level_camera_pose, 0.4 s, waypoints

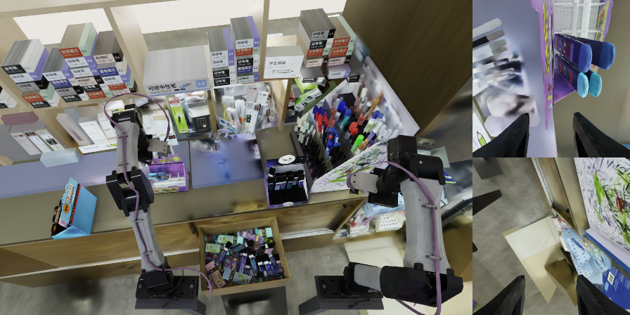R 396 733 354, 4 98 21, 25 -21 95, 40. L -372 846 581, -3 100 5, 6 5 -100, 35. Camera 1016, -2 83 56, 100 3 0
R599683338504598521525479595040 L407711395497600505506505400035

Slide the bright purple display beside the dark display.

L407718395499600501507501400034
